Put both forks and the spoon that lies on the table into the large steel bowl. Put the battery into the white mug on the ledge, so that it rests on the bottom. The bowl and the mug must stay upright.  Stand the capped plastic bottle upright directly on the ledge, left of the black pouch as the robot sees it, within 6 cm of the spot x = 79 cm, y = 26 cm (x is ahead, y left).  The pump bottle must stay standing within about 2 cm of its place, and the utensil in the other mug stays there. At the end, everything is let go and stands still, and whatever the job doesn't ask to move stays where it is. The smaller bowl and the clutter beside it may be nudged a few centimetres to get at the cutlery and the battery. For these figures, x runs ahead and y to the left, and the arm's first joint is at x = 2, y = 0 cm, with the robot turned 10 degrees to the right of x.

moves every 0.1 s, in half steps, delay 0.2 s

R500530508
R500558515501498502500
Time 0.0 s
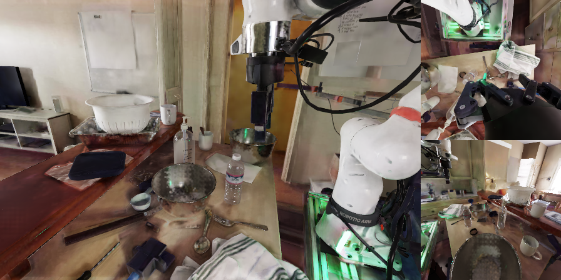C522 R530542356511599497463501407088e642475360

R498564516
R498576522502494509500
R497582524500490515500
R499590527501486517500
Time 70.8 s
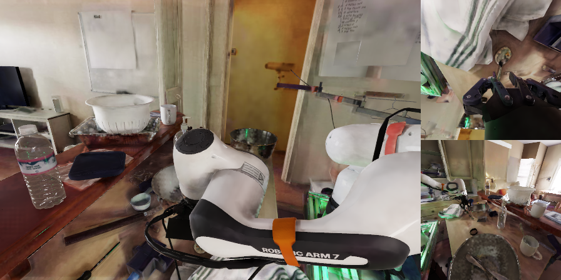C522 R499615363507593537401502512043e603527296

R498496501501508502500
R498496501501506502500
R498496501
R496496501
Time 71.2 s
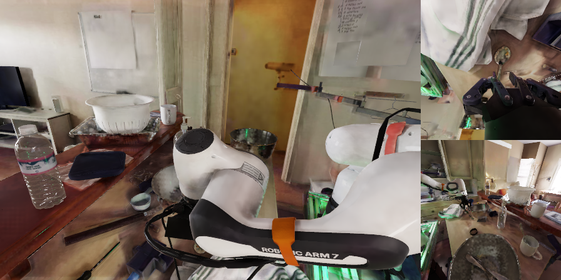C522 R499615363507593537401501515043e603527296

R496496499
R496498499
R496498499
hold
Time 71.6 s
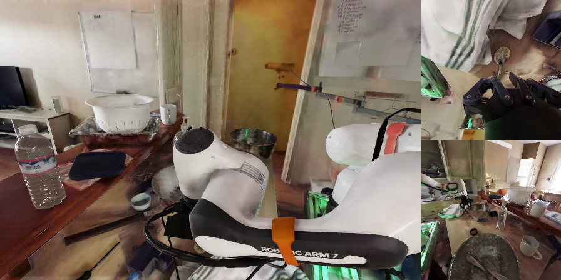C522 R499615363507592537401501516043e603527296

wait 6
R504516507
R505528512
R506538516
R503542518
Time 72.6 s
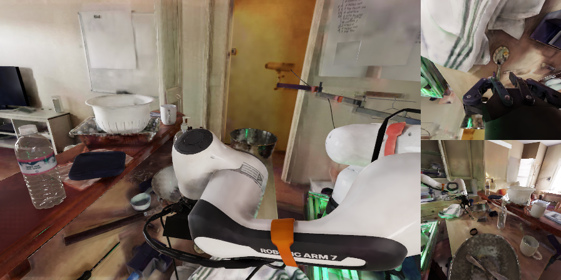C522 R498615364507592538401501516043e602528295

R501540517
R502534515
R501530513
R501528511
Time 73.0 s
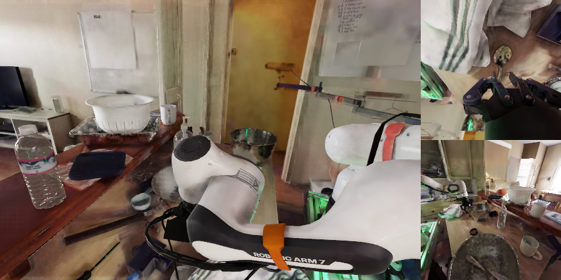C522 R499620366508592538402501518043e600529295

R501528511
R503528511
R501522511
R502516509
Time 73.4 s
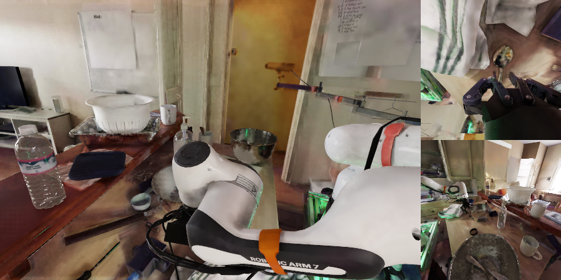C522 R499623367508592538402501518043e599530295

R502512507
R501510504
R501510504
R501510504
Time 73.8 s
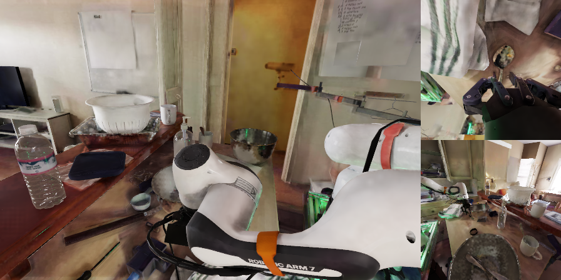C522 R499624367508592538402501519043e599531295

R503508505
R505504504
R504502501
hold
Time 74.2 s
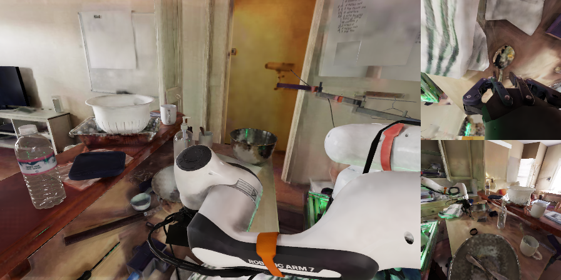C522 R499625368507592538401501516043e599531295

R503498497
R501498496
R503498497
R503498497
R503498497
R503498497
R501498496
hold
R501498498500502500460
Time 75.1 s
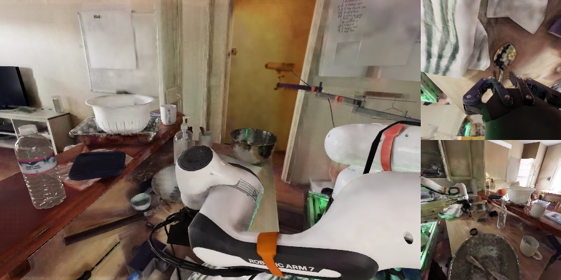C522 R499625368507592538401501516043e599531295

R501498498500502500460
R500498500500502500460
R500498500500502500469
R500498500500502500478
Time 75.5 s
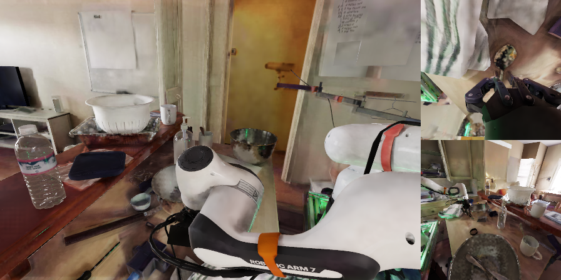C522 R499625368507592538401501515022e599531295

R500498500500502500487
R501498498500502500491
R501498498500502500491
R516464494500502500491
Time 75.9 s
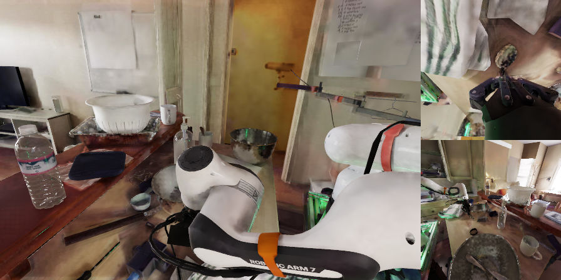C522 R499625368507592538401501516009e601531295

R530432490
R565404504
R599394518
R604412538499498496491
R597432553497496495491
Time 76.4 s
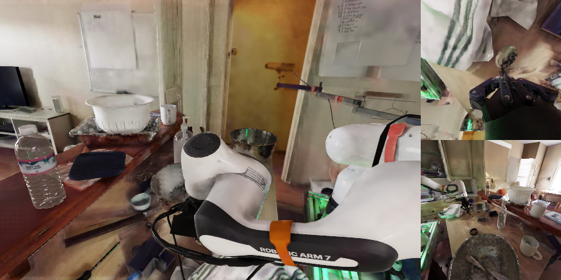C522 R503614369505592538401498517009e607528295

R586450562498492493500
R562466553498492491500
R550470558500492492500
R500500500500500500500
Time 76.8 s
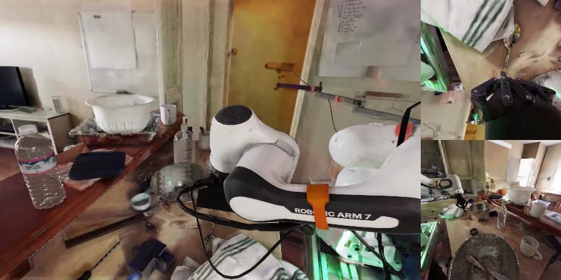C522 R517604378504593537401498516000e617523297

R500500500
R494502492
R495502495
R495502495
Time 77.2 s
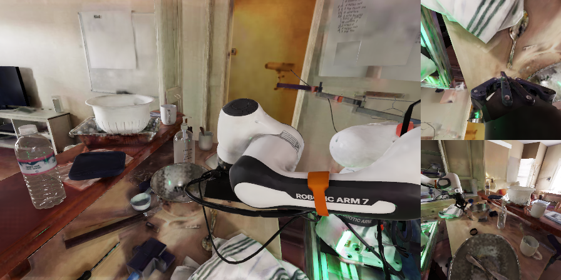C522 R518603379505593537401498517000e618523297

R477520479500496500515
R459538461501494498515
R454542458501494498513
R444550455502494499522
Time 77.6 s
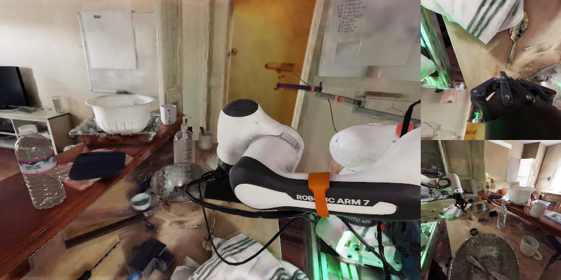C522 R517605378504593537401498515011e618523297

R437554457501494498518
R436554461501494498515
R446544472501496498506
R456542485
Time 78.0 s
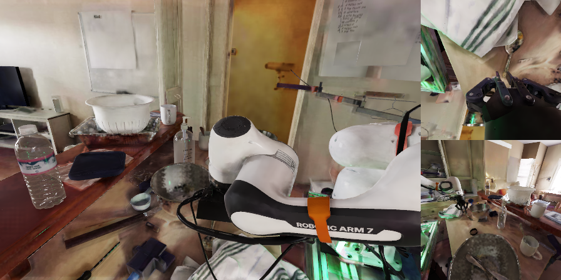C522 R511612370504592538401499511034e615525296

R464542494
R471542500
R476534504
R479530507
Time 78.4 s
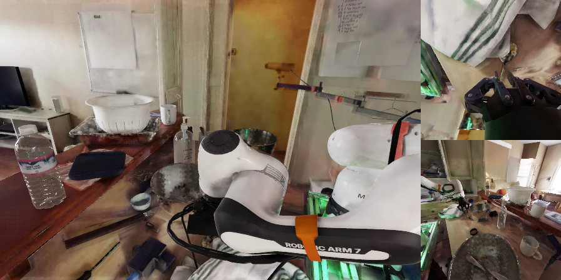C522 R507618368504592538401500510034e610526296

R481526507
R483526510
R482526512
R484526512
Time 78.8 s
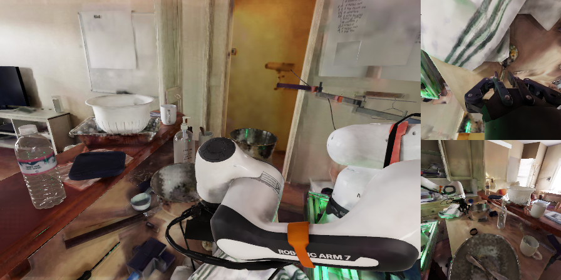C522 R506621368504593538401500510034e608527295

R484520512
R485518510
R485516510
R485514508
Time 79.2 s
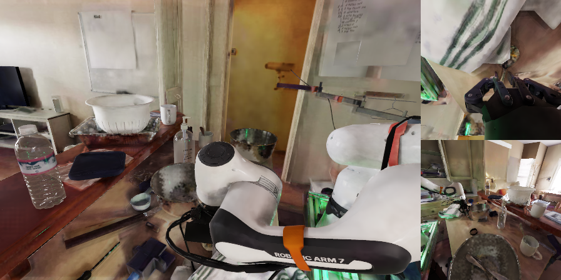C522 R506623369504593538401500511034e607527295

R485512508
R483510508
R483510508
R483508508
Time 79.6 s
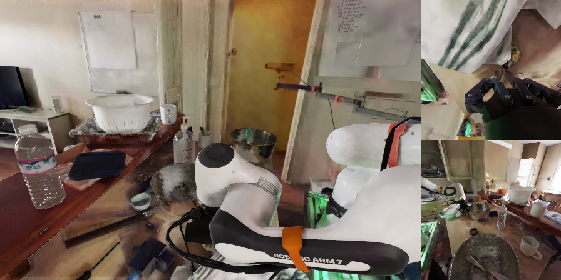C522 R506624369504593538401500511034e606528295

R487508509
R489504509
R494502507
R497500503
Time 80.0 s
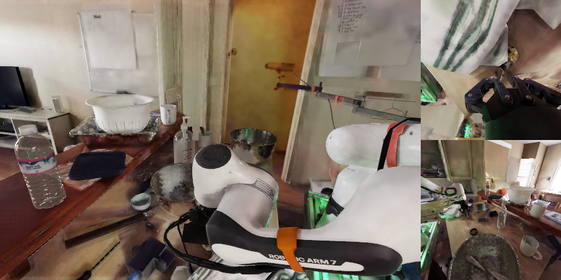C522 R504625370504593538401500511034e605528295

hold
hold
R504498499
R504498499
